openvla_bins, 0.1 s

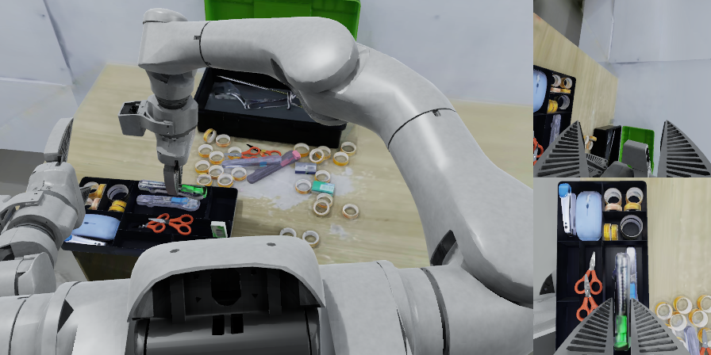R -191 15 1052, -12 64 76, 11 -76 65, 22. L -325 -35 857, -10 -47 88, -5 -88 -48, 119. Camera 903, 0 -65 -76

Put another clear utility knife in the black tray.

126 129 128 128 128 128 41 128 128 128 128 128 128 253
